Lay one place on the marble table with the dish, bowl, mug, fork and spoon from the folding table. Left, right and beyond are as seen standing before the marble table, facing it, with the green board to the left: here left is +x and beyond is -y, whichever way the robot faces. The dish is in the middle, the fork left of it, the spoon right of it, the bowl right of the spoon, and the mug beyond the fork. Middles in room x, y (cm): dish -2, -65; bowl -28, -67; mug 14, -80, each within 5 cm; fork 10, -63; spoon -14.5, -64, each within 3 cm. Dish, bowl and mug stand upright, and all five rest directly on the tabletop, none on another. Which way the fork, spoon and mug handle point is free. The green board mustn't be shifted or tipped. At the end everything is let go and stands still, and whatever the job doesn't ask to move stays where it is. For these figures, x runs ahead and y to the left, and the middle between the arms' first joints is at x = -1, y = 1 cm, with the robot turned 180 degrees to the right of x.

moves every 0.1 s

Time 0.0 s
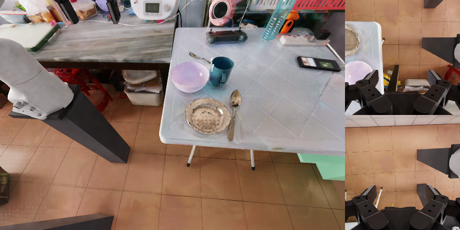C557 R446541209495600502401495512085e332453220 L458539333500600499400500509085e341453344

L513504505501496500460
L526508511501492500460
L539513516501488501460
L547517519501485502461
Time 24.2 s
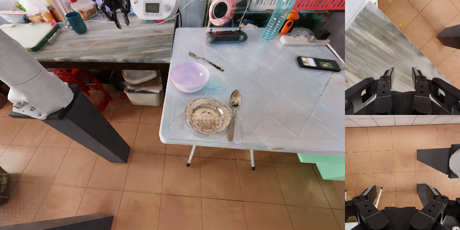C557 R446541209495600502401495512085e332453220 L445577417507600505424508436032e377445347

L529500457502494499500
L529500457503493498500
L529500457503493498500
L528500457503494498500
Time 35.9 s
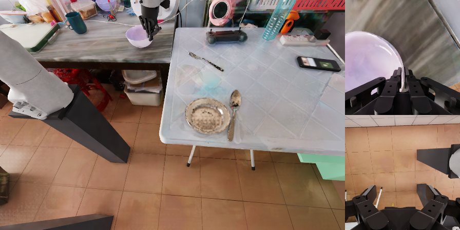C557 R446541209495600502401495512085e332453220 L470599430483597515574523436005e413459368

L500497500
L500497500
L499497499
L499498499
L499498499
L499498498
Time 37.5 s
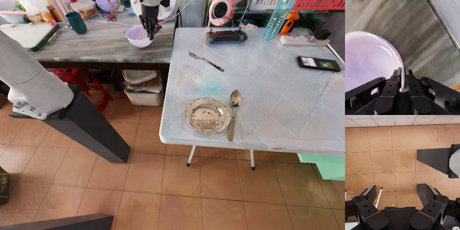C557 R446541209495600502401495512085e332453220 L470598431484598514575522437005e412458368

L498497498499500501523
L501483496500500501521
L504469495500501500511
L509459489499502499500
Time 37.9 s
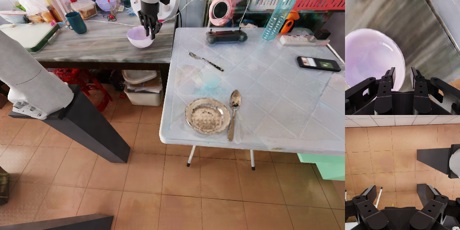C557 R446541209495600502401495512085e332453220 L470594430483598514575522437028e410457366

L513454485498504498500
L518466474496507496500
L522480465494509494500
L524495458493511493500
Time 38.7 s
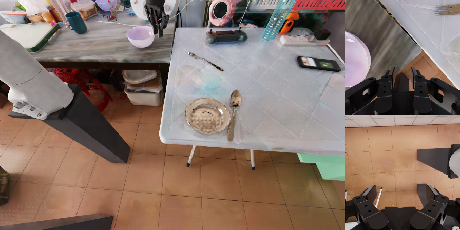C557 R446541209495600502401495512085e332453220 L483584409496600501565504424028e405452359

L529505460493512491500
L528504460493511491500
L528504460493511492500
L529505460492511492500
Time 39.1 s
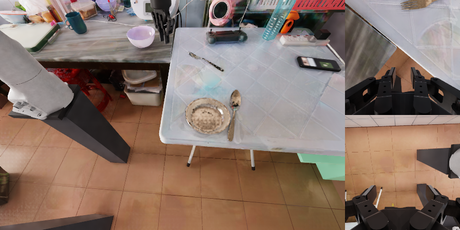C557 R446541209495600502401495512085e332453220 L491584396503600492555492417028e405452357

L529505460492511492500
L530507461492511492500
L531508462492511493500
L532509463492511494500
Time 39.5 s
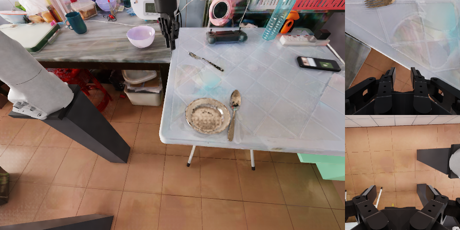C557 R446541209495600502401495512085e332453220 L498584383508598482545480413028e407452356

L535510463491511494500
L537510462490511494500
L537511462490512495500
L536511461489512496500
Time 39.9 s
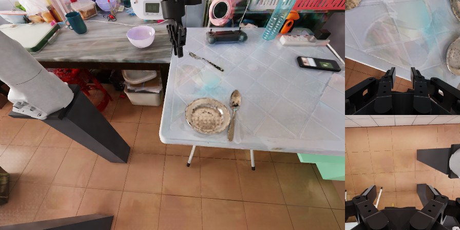C557 R446541209495600502401495512085e332453220 L505584371511595472534470411028e410454356

L536510461489512497500
L537510460488511497500
L537510460488511497500
L537510460488511497500
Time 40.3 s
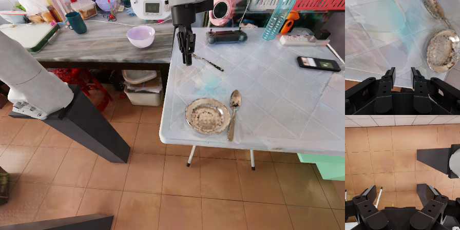C557 R446541209495600502401495512085e332453220 L513584358510591460522459411028e415457358

L537511460488511498500
L529511473491508499500
L527514475492508499500
L524515477492507499500
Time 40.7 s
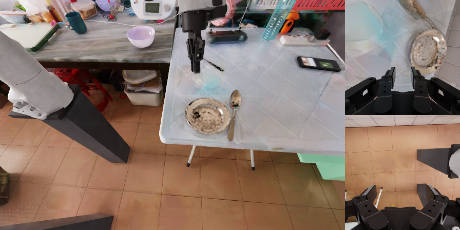C557 R446541209495600502401495512085e332453220 L519585348508587452513451414028e420460360

L523516477492507499500
L519514483494505500500
L516517487495503500500
L513519490496502500500
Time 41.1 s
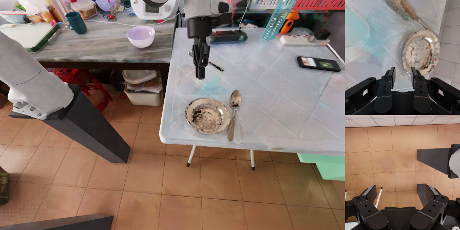C557 R446541209495600502401495512085e332453220 L522587343506585447509447416028e424463361

L511519491497502500500
L510519491
L510518492
L510517492
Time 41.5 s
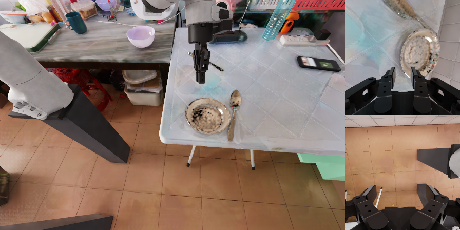C557 R446541209495600502401495512085e332453220 L523590340505584445508445417028e426465362

L510517493499500500500
L511518494
L511516496
L511515498
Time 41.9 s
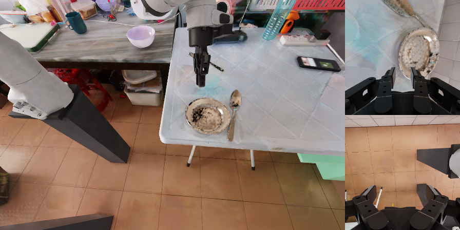C557 R446541209495600502401495512085e332453220 L523591338504583444508444417028e427466362

L511513500
L511512501
L510512501
L510512501
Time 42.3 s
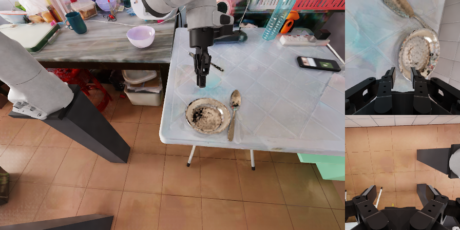C557 R446541209495600502401495512085e332453220 L523592338504583444508444417028e428467362

L509511501
L506509501
L504505501
L501501502
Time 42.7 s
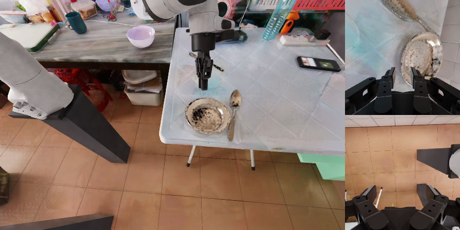C557 R446541209495600502401495512085e332453220 L525595338505583444508444417028e430469363

L500498502
L499497501
L498497500
L497498500
L497498500
L497498500
L497498500
L497498500
L497498500
L497498500
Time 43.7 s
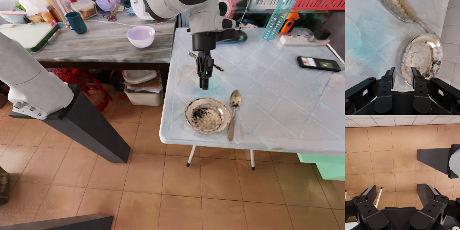C557 R446541209495600502401495512085e332453220 L526595339505583445508444417028e431469362

L497499499
L496500499
L496500499
L497500500
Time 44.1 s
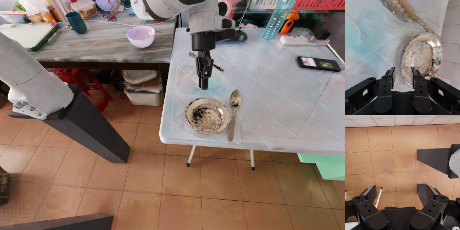C557 R446541209495600502401495512085e332453220 L525595338505583445508445417028e430469362

hold
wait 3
L501506495
L501512490
L502518487
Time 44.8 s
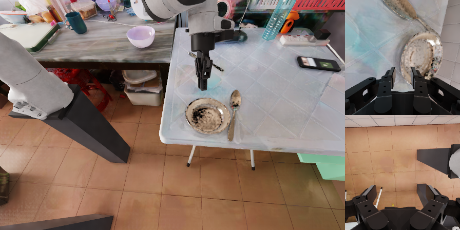C557 R446541209495600502401495512085e332453220 L524595337504583445508444417028e430469362

L503522486
L506521490
L507521493
L508519495
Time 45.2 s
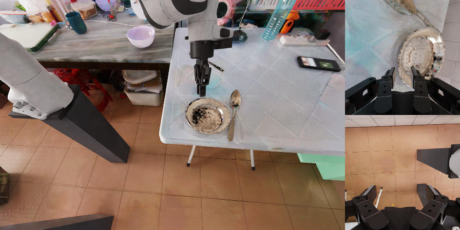C557 R446541209495600502401495512085e332453220 L524599334503583444508444417028e432470361

L508517495
L509517495
L509515495
L509514496
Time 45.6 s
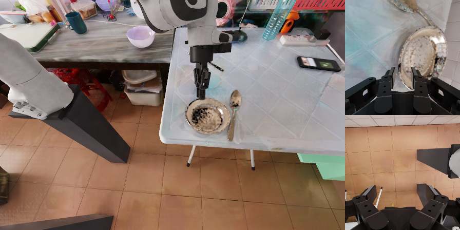C557 R446541209495600502401495512085e332453220 L523602332503583444508444417028e433471361

L509512497
L509511498
L509510499
L510509499
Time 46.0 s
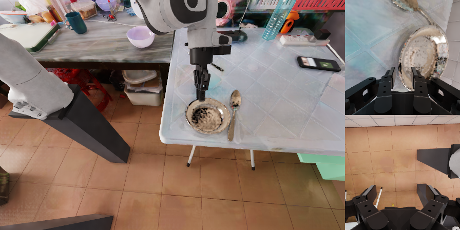C557 R446541209495600502401495512085e332453220 L523603332503583445508444417028e434472361

L510509499
L510509499500500498472
L509508498499500498472
L508506498499500499476
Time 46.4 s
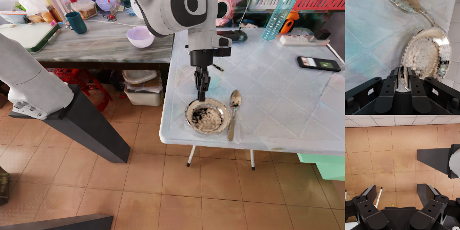C557 R446541209495600502401495512085e332453220 L525605332504583445507445417011e435473361

L506503498499500499486
L504501499499500500492
L501501500500500500492
L499501500500500500492
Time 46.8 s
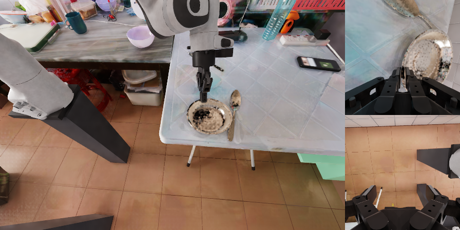C557 R446541209495600502401495512085e332453220 L526605331505583444507444417008e436474362

L498501501
L498501501
L498501501
L498501501
L498501501
L498501501
L498501501
L498501500
L498501500
L497479502
L496457503
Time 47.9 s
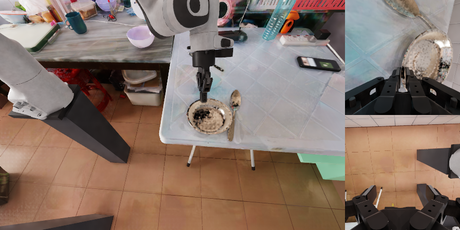C557 R446541209495600502401495512085e332453220 L526605331505583444507444418008e436474362

L484445516500496500492
L471436527500492501492
L459444534499490502492
L452455536499489503492
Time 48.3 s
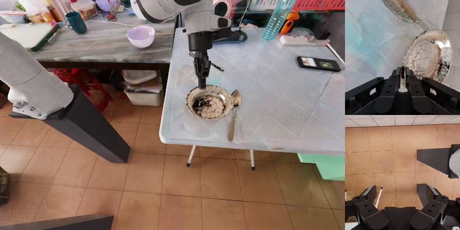C557 R446541209495600502401495512085e332453220 L523593340510583446511445418008e427466361

L450466533499490503492
L451473530499491502492
L453475528498492501492
L455475528498492501492
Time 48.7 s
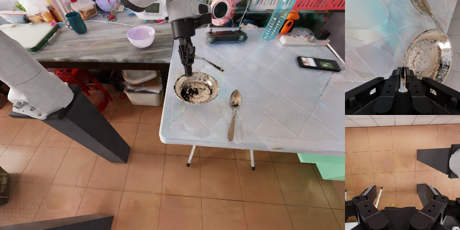C557 R446541209495600502401495512085e332453220 L512590351514584447520445419008e418459361

L456474528498492500492
L456473528498491500492
L457473527498491500492
L457473526498491500492
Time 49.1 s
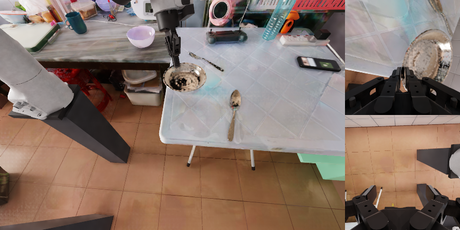C557 R446541209495600502401495512085e332453220 L501588362518584449528446421008e410455360

L457473525498492499492
L458474524497492499492
L458474524497492499492
L458475524497491499492
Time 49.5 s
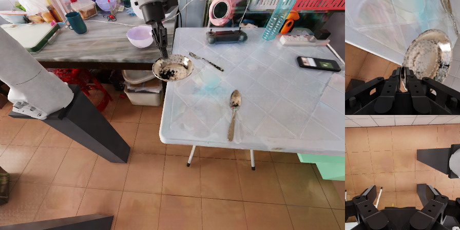C557 R446541209495600502401495512085e332453220 L491586371521585451534447423008e404452358

L459475523497491498492
L460475522497491498492
L460476521497491498492
L461476521497491498492
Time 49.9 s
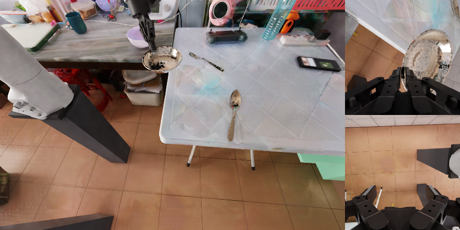C557 R446541209495600502401495512085e332453220 L478584383526585454542447427008e397449356

L460477521497491497492
L460478521497492497492
L460478520497492497492
L460479520497492498492
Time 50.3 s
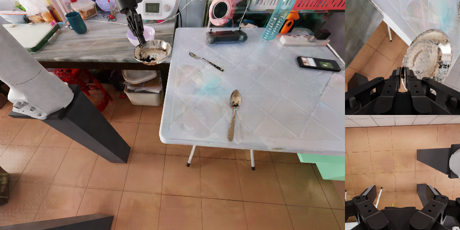C557 R446541209495600502401495512085e332453220 L466583392531584456549446431008e391448355

L460480520498492498492
L460480520498492498492
L459481519498493498492
L459481518497493498492
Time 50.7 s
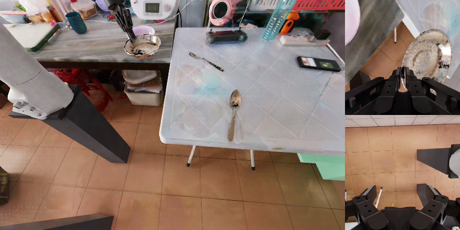C557 R446541209495600502401495512085e332453220 L454582401534585460555447436008e387447354

L459482518497493498492
L460482518498492497492
L460483518498492497492
L461483518498492497492
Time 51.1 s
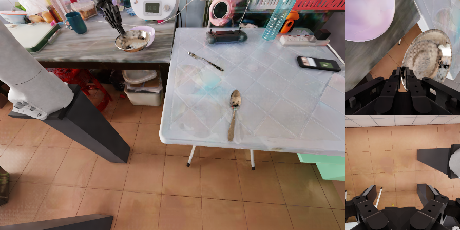C557 R446541209495600502401495512085e332453220 L442581410538585463561447441008e384446354

L461484517498493497492
L461484517498493497492
L461485517498493497492
L461486517497492497492
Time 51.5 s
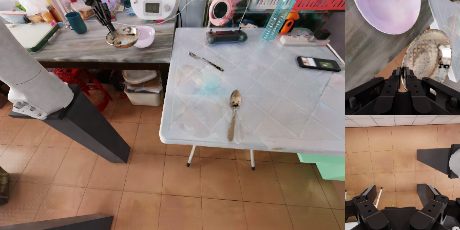C557 R446541209495600502401495512085e332453220 L429582418541585467566447446008e381446355

L462486518497492497492
L463486519498492497492
L463487520498493497492
L463489521498493496492
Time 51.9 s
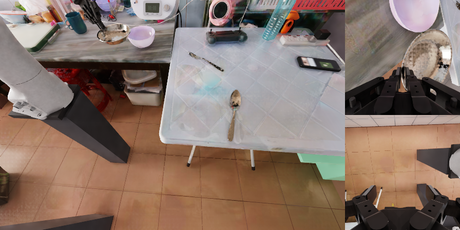C557 R446541209495600502401495512085e332453220 L416582424544585471570447452008e378446356

L463490522497493496492
L462492523497493497492
L462494523497493497492
L462494523497493497492
